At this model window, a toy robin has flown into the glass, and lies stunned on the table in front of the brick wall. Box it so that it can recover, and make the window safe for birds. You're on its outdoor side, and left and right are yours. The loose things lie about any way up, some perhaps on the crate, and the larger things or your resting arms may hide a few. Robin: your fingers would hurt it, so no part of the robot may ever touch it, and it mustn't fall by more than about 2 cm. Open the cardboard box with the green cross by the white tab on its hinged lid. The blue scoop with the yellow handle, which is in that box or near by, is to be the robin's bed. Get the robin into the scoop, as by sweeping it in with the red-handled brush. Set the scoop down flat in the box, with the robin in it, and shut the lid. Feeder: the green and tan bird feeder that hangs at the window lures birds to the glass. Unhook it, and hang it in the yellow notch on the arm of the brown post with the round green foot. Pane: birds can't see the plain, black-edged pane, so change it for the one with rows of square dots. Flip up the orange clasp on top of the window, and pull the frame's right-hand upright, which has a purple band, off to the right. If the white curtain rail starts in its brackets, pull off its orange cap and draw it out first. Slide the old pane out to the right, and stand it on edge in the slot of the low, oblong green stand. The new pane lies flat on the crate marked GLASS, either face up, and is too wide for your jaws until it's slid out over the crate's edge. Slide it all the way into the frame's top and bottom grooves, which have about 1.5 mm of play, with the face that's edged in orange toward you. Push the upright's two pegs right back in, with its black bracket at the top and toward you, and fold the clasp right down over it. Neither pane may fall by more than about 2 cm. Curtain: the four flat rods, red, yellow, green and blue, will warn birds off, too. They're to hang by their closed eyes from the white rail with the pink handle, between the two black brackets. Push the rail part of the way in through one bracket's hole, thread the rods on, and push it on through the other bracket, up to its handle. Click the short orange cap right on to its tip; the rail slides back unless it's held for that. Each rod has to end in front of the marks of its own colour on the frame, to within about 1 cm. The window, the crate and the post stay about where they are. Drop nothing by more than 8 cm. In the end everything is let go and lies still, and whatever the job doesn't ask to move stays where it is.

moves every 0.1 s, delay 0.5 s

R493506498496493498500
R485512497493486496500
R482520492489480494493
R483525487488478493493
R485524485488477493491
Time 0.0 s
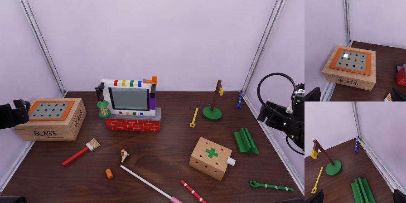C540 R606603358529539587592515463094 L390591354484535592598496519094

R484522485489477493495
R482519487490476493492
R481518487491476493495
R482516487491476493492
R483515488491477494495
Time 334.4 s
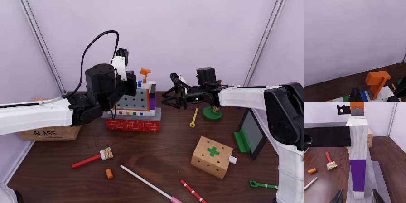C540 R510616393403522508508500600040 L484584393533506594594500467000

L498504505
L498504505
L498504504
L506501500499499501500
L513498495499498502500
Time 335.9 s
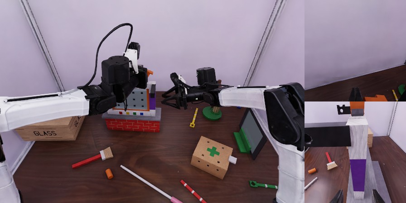C540 R510616393403522508508500600040 L493581398532507595595501468000

L512505498501499497500
L510503498501499497500
L510505498
L508505497
L508505498500500499500
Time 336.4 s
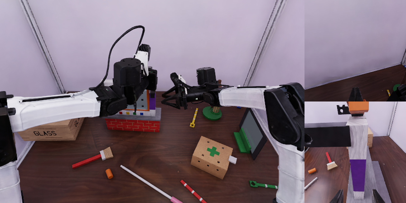C540 R510616393403522508508500600040 L500583397533507594594501466000

L508506498
L508507498
L507506497
L506506497
L505505496
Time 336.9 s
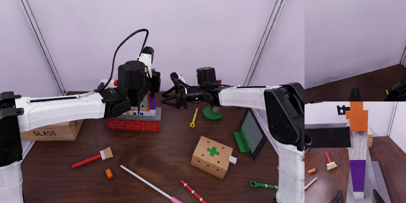C540 R510616393403522508508500600040 L503585398534507594594501466000

L505505496
L505505496
L505505496
L504505497
L503505497
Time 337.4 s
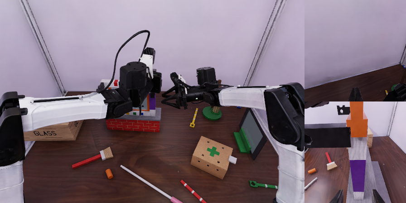C540 R510616393403522508508500600040 L504586398534506594594501466000

L502505498
L500504500
L499504500
L499504501
L499504500
L499504501
L499504500
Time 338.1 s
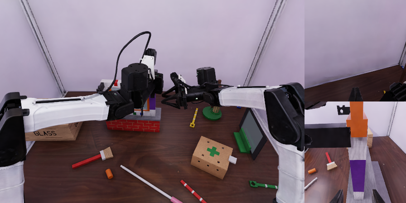C540 R510616393403522508508500600040 L505586397534505594594500466000

L499504500
L499504500
L499504500
L499504500
L499504500
L500504500
L499503500
L499504500
L499503500
L499503500
L493505491496499505500
L485507481494498507500
L485508472492501509500
L486506468491503509500
L478511477488503509500
L469506485488502506500
L467502490489502504500
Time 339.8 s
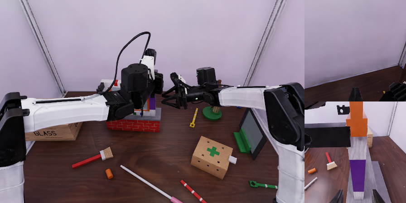C540 R510616393403522508508500600040 L504586396534506594594500466000

L462503493488502504500
L460494498489501500500
L459484497491501497500
L472473497496501493500
L479467499499500491500
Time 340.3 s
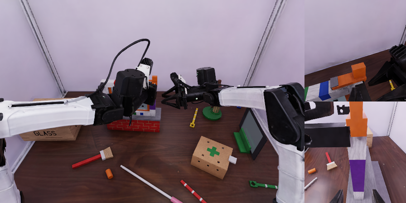C540 R510616393403522508508500600040 L496596386534527590592509462000

L485465501501500491500
L484465504502499491500
L484460506504498490500
L488456505506499489500
L490450506508498488500
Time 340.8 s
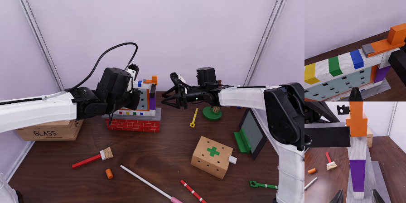C540 R510616393403522508508500600040 L483602386531544585592510462000

L490445508510498487500
L492447508510498487500
L495448507510499488500
L498450505510500488500
L500451503510500489500
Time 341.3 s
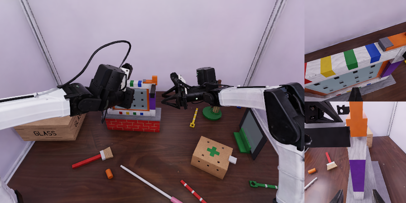C540 R510616393403522508508500600040 L478603387528548583593508463000

L500451504510500489500
L500451504510500489500
L500455504509500490500
L500467503507500492500
L502484503504500495500
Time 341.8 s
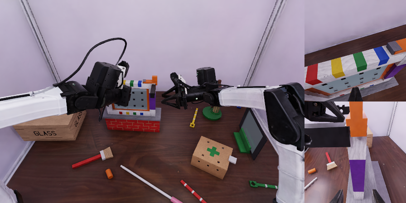C540 R510616393403522508508500600040 L475602388528548583593507465000

L503499502
L503506502
L502507501
L502508501
L502508501
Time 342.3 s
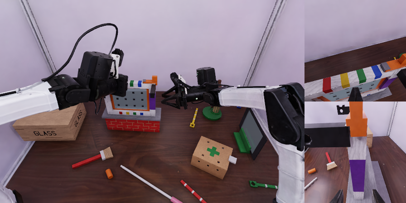C540 R510616393403522508508500600040 L475589388532538587594501465000

L502508501
L501508501
L501506501
L500504500
L500503500
L500502499
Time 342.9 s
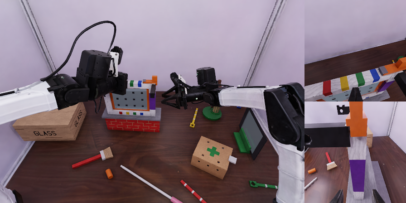C540 R510616393403522508508500600040 L475588389533536587594499465000

L500502499
L500502499
L500502500
L500502500
hold
L510499502500499501500
L521496504
L527493506
L527490505
L523489503
L520489504
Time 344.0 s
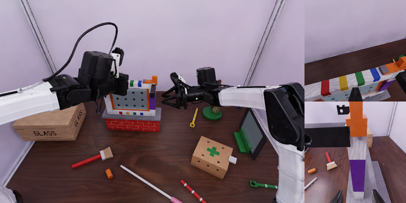C540 R510616393403522508508500600040 L476589389532537587594500465000

L520490504501498502500
L521493503500498502500
L521494503500498502500
L520494503
L518494504
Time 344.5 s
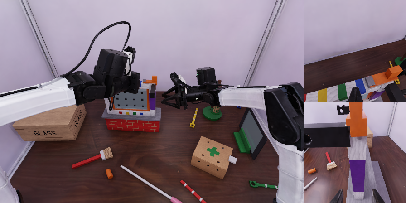C540 R510616393403522508508500600040 L487589393532537587594500465000

L516495504499498502500
L514493505500499501500
L512491505
L507493502
L503493499
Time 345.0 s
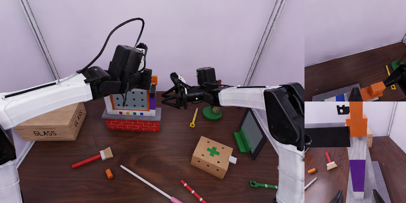C540 R510616393403522508508500600040 L495588395532537587594500465000

L500495496
L499495496
L500494496
L500494496
L500495497
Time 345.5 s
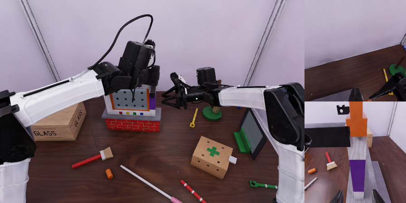C540 R510616393403522508508500600040 L501587398532537587594500466000

L504499498501499499500
L507502501502499498500
L507503501502499497500
L507504502501500498500
L506505501
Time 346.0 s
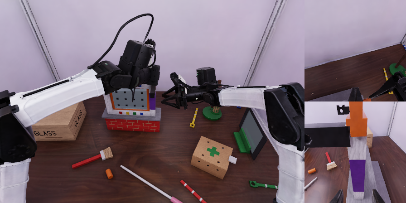C540 R510616393403522508508500600040 L501585397532538587594500466000

L506507501500500499500
L506509501
L506510501500500500500
L505507501
L503505501
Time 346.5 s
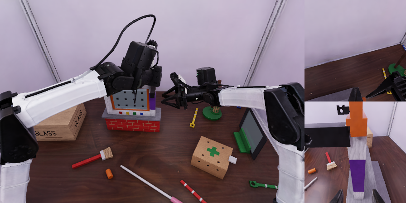C540 R510616393403522508508500600040 L503586397531537587594500466000

L503505501
L503505501
L503505501
L503505501
L503505501
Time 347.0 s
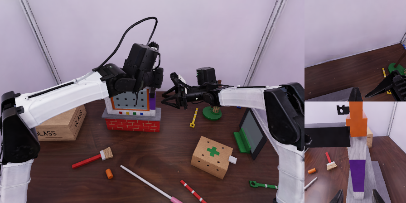C540 R510616393403522508508500600040 L504588397531538587594501466000

L502505501
L501505500
L500505500
L500505500
L500505499
L500505499
L499505499
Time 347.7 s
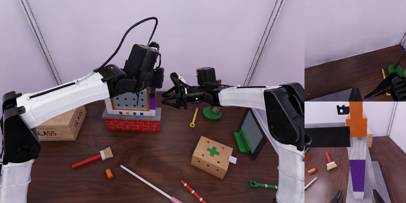C540 R510616393403522508508500600040 L505588397531536588594500466000

L499505499
L500505499
L500505499
L499505499
L499505499
L499505499
L500504499
L499505499
L499504499
L499504499
L491497489497500504500
L483490478496499506500
L483489478496499506500
L489486471497504506500
L496484469498509505500
L502486464499514505514
L506477461502519502507
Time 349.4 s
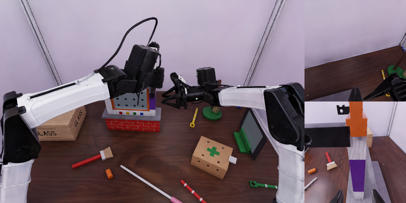C540 R510616393403522508508500600040 L504588396531537588594500466000

L505476459502521501507
L506485459501523502500
L507487470502518501500
L508495469501519503500
L511503466499521505500
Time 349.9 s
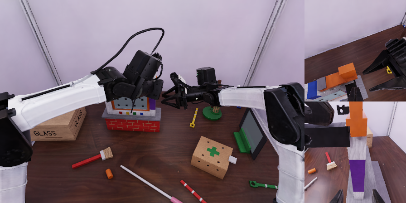C540 R510616393403522508508500600040 L503595384533551579589510456010

L509493473501517502500
L508482472502518499507
L508477470503519497507
L506473476504516496500
L509478473504518497500
